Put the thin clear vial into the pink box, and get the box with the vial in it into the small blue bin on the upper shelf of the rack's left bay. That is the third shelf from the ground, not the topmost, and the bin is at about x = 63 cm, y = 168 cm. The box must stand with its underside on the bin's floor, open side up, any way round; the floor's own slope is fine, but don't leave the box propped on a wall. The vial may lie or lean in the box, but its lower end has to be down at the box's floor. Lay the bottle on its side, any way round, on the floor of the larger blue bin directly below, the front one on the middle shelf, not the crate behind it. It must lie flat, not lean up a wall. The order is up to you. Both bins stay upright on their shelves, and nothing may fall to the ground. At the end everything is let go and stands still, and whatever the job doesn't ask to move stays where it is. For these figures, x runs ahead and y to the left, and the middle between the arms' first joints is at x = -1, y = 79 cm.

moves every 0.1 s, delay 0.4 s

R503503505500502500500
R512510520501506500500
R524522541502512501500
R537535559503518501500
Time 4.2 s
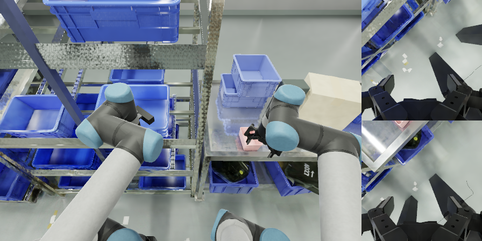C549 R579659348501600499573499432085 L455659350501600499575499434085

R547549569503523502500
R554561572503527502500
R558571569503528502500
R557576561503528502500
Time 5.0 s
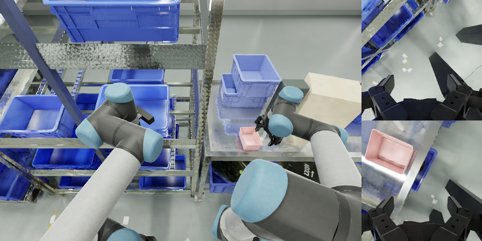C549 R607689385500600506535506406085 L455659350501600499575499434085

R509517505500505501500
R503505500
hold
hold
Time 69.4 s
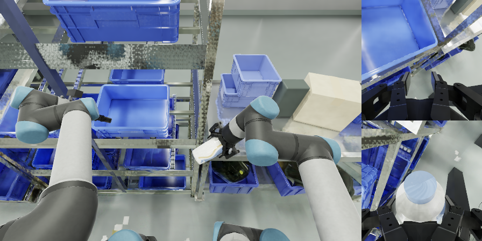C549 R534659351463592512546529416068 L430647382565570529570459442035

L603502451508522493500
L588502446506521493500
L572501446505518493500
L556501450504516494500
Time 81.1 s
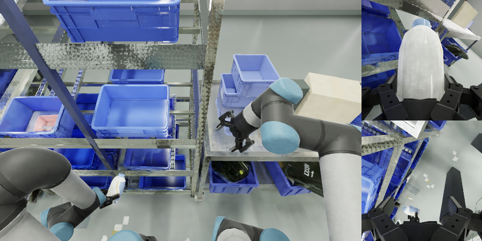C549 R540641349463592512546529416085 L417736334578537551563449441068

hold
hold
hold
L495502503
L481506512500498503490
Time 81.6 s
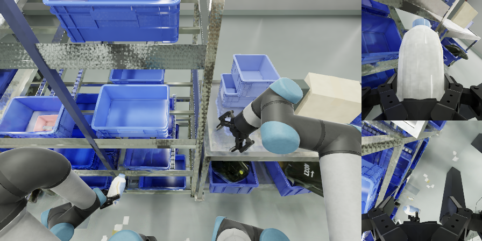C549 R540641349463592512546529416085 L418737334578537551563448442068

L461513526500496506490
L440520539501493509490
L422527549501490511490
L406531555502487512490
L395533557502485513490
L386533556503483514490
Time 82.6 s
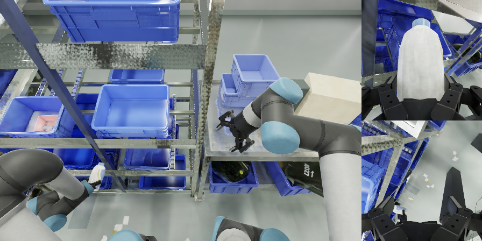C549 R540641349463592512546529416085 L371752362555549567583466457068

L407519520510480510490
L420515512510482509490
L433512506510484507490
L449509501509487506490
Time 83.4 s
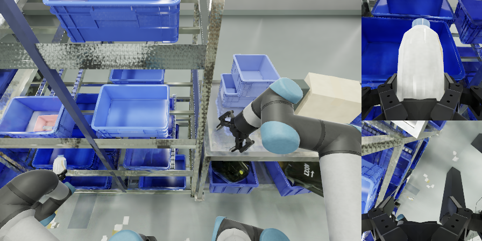C549 R540641349463592512546529416085 L305767380505540592600494497068

L498500500
L498499500
hold
hold
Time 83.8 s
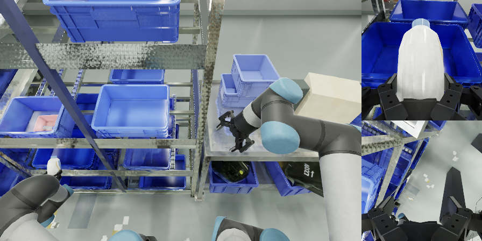C549 R540641349463592512546529416085 L300768380500536593600497502068

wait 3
L500499506
L500498512501501501490
L501497516
L501498516502502501490
L502498517
L502498517502502501490
L503497517
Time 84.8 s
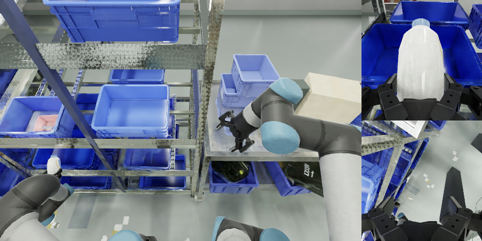C549 R540641349463592512546529416085 L299767383500535594600498501068

L502498517502502501490
L503498516
L503498517502503501490
L503498517
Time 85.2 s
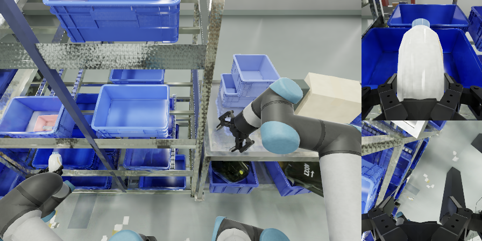C549 R540641349463592512546529416085 L300766388501534594600499500068

L502497517502502501490
L503498516
L503498517502502501490
L503499517
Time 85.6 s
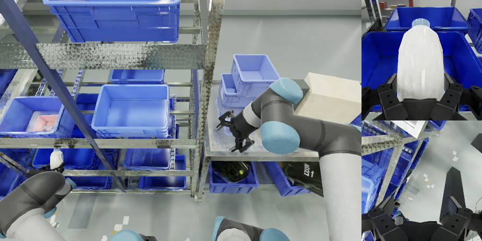C549 R540641349463592512546529416085 L300765394503532595600500497068

L502499517502502501490
L503499517
L502498517501502500490
L503499517501502500490
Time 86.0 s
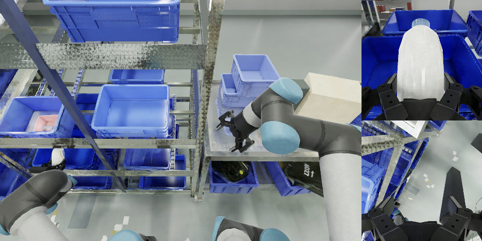C549 R540641349463592512546529416085 L300764399504530595600502496068

L503500517
L503501517501502501490
L502505515499502500490
L501509514
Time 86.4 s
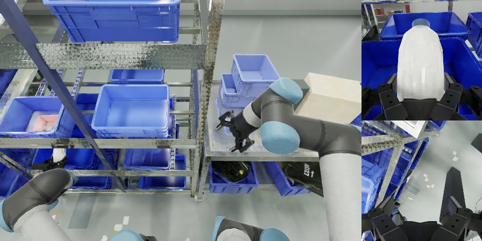C549 R540641349463592512546529416085 L301763405505528596600502494068

L502511513498501498490
L502511513498501498490
L502512513497502498490
L501512513497502499490
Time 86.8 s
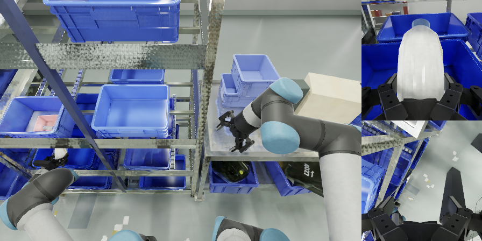C549 R540641349463592512546529416085 L301764410506529596600503493068

L501512513497501499490
L501512513497501498490
L501512512497501498490
L501512512497501498490
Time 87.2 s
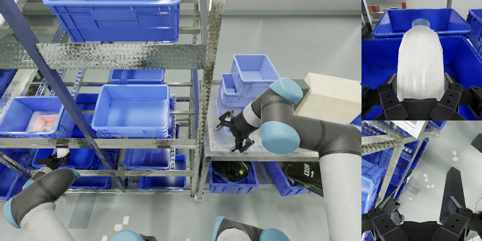C549 R540641349463592512546529416085 L301768414508531595600501491068

L502512513497501499490
L501512513498501499490
L501512513497501499490
L501512513496501498490
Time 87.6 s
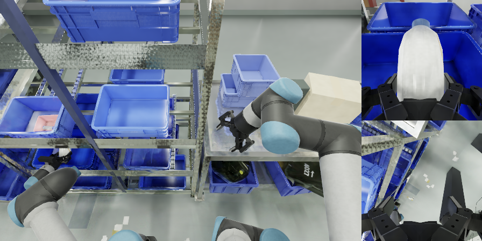C549 R540641349463592512546529416085 L301772418510534593600499490068

L502511513496501498490
L501511513495501498490
L500511513494501498490
L500511513494501498490
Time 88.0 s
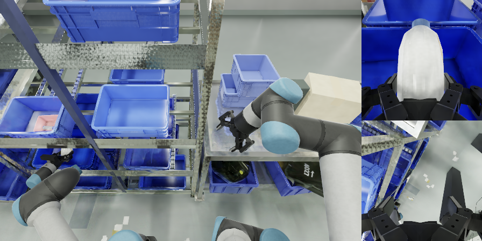C549 R540641349463592512546529416085 L300776422511538592599497490068

L500508515494500498490
L500509515494500498490
L500509514493500498490
L499507514494501498490
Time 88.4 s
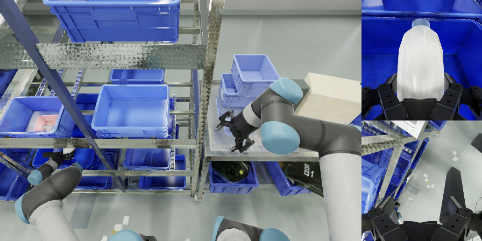C549 R540641349463592512546529416085 L300780426513544589599494489068

L501509514493501498490
L500508514493501498490
L502511511493501498490
L502513508493501498490
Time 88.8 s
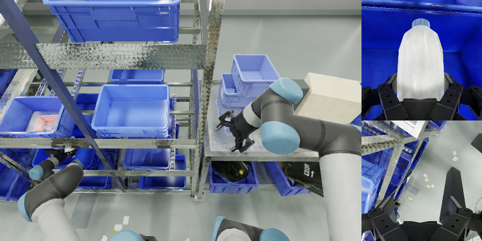C549 R540641349463592512546529416085 L300784430514550585599490490068

L503514506493501498490
L504514505493500499490
L504513504493500499490
L504513504494501498490
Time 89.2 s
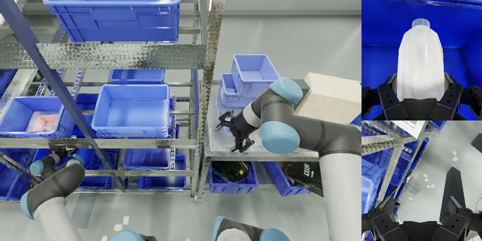C549 R540641349463592512546529416085 L299787434516557581599487490068

L503510503495501498490
L503508504496501499490
L504509503496500499490
L503507504496501499490
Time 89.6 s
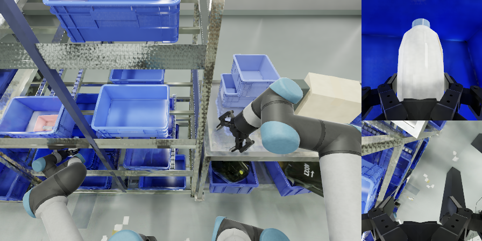C549 R540641349463592512546529416085 L300793435517564575598484492068

L503508503496501499490
L503507503496501499490
L503507502497500499490
L503505502
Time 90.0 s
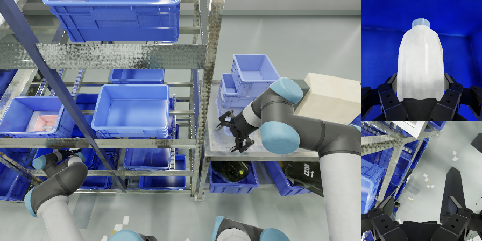C549 R540641349463592512546529416085 L301796435518567572598482492068

L503505502499500499490
L503505503
L502505503498501499490
L502504503
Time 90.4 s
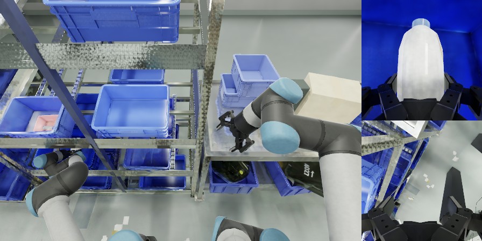C549 R540641349463592512546529416085 L301798436519569569598481492068

L502504503
L503504503
L503504503
L503503503
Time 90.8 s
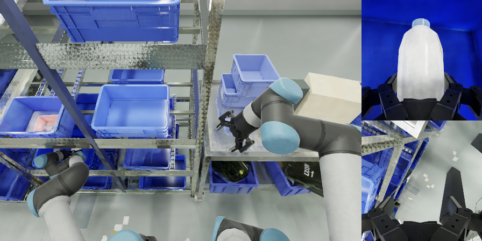C549 R540641349463592512546529416085 L301799436520571568598480492068

L502503503
L502504503499500500490
L502504502
L503504502
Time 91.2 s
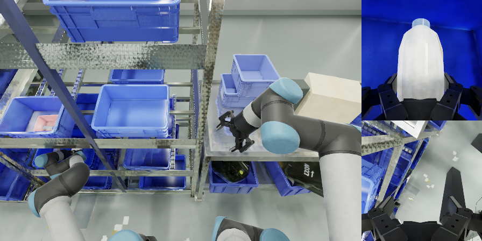C549 R540641349463592512546529416085 L301800437520570568598480492068

L503503502
L503504503499500499490
L502503503
L502503502
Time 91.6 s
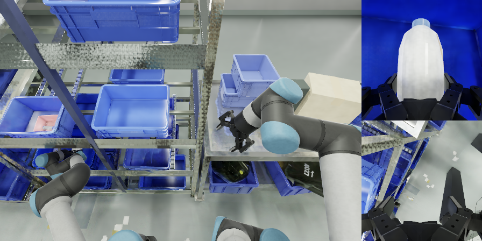C549 R540641349463592512546529416085 L301801437519571568598481492068

L502502502
L502501501
L502501501
L503501501
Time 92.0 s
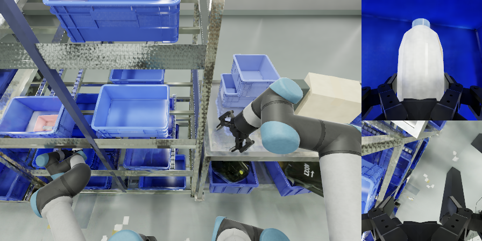C549 R540641349463592512546529416085 L301802438520571567598480493068

L501499502
hold
hold
hold
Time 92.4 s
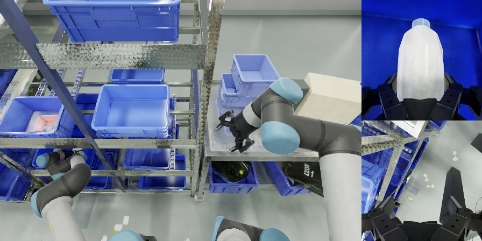C549 R540641349463592512546529416085 L301802438520571567598480493068

hold
L501500500500500500517
L501500499500500500517
L500499499500500500517
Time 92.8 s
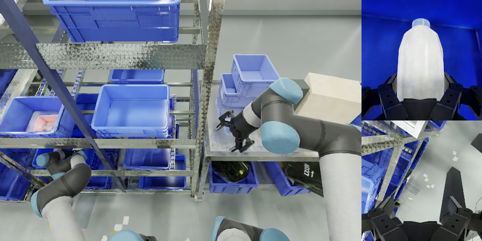C549 R540641349463592512546529416085 L301802438520571567598480493068

L499497500500500500514
L499492498501500501500
L498487495503500501500
L498485494504500501500
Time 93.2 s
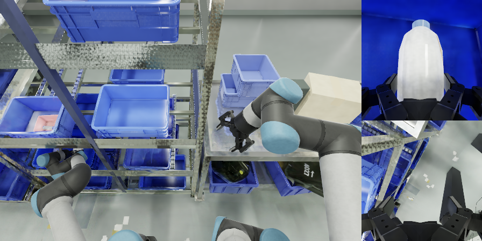C549 R540641349463592512546529416085 L302802438520572567598480493084

L497484495505500501500
L497484496506500502500
L497484496507499502500
L497485496507499502500
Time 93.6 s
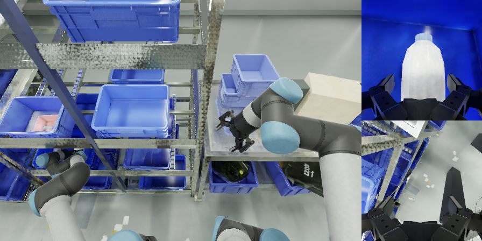C549 R540641349463592512546529416085 L302799437519570569598481492085

L497484496508499502500
L497484496507500502500
L498484495508499501500
L498485493507499501500
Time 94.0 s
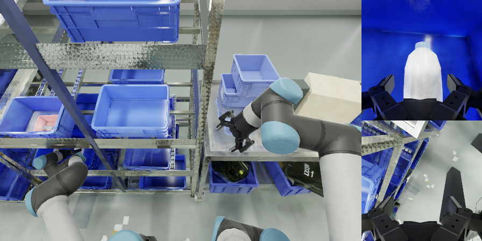C549 R540641349463592512546529416085 L301793436517565574598484491085

L498485493508499502500
L499488490507500502500
L500489488507500502500
L501491486506500501500
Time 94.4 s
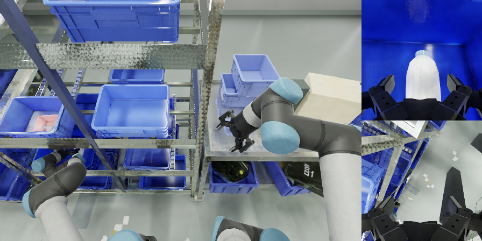C549 R540641349463592512546529416085 L300787435515557581599487490085

L501490487507500502500
L501490486507500502500
L501491486507500502500
L501493485506499501500
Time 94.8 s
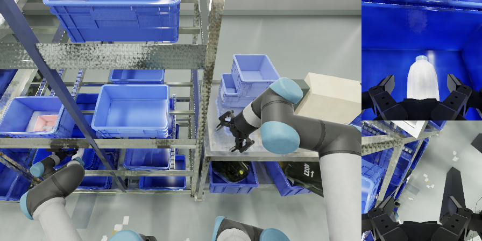C549 R540641349463592512546529416085 L300783431514550585599491489085

L501492486506499501500
L502494485505500501500
L501492486504500501500
L501491486504500501500
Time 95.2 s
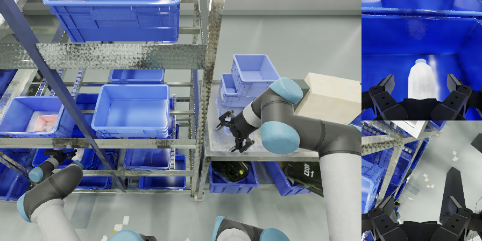C549 R540641349463592512546529416085 L300779427513543589599494489085

L500490487504499501500
L501490487503499501500
L500489487503499501500
L500488487
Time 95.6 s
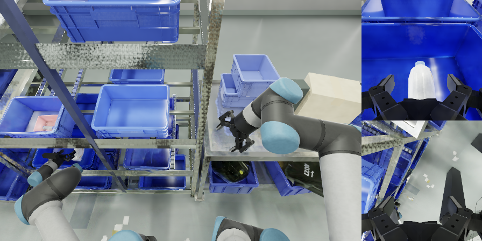C549 R540641349463592512546529416085 L301776423512538592599497489085

L500488487503499501500
L500488487502499501500
L500489488503499502500
L500489488502499501500
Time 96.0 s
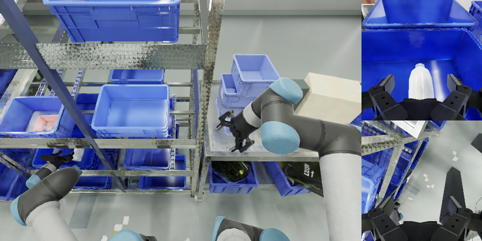C549 R540641349463592512546529416085 L301772419510534593599499489085

L501489487503499501500
L500489487503499501500
L500489487503499501500
L500488488502499501500
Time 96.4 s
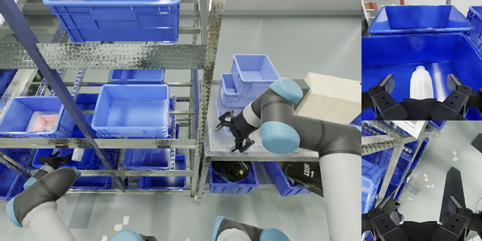C549 R540641349463592512546529416085 L301769415509531595600501491085

L500488488502499501500
L500493492
L500498495
L500500498
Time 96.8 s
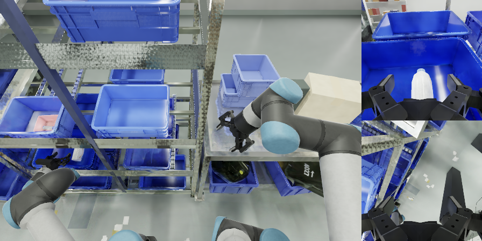C549 R540641349463592512546529416085 L302765411507528596600502492085

hold
hold
hold
hold
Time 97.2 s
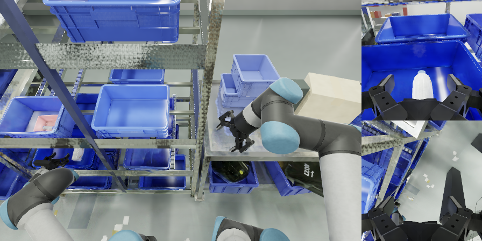C549 R540641349463592512546529416085 L302763409506527596600503492085

hold
hold
hold
hold
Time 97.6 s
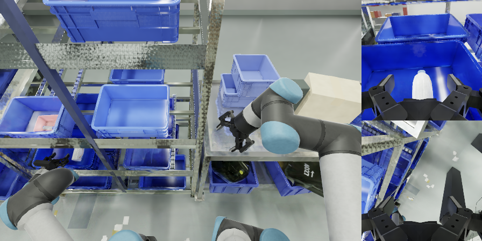C549 R540641349463592512546529416085 L302763409506527596600503492085

hold
hold
hold
hold
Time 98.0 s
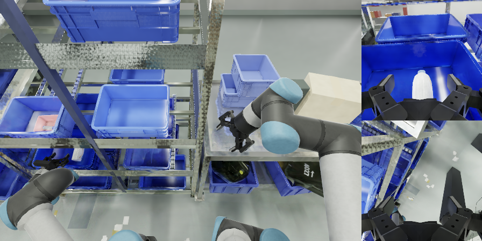C549 R540641349463592512546529416085 L302763409506527596600503492085

hold
hold
hold
hold
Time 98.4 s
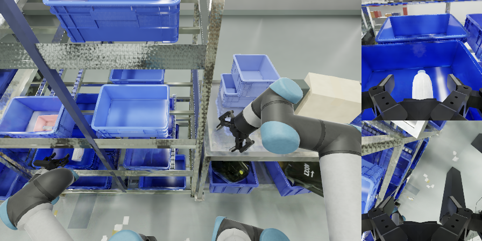C549 R540641349463592512546529416085 L302763409506527596600503492085

done
